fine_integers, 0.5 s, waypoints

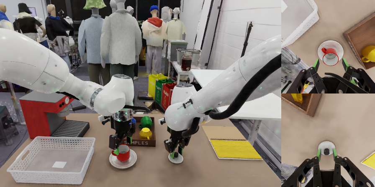R 414 -196 32, -1 0 -100, 49 -87 0, 45. L 399 49 70, -1 1 -100, 83 -55 -1, 82. Camera -240 -25 624, 92 0 -40, 1 -100 1
41387,-19645,3189,-30358,-7982,96,4539,39904,4924,6998,-27589,-14789,0,8220

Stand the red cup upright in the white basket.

41388,-19637,3191,-30358,-7984,82,4470,39919,4924,4530,-27605,-14796,17,8216
